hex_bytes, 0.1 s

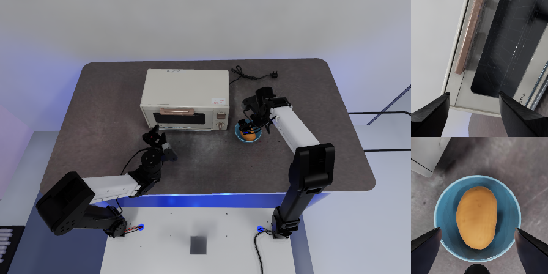R 190 802 522, -15 94 32, 90 0 43, 73. L -184 749 464, 2 9 100, 30 95 -9, 51. Camera 917, -1 86 50, 100 1 0

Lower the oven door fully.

80080080080080080027182B7F282581080587B6F6
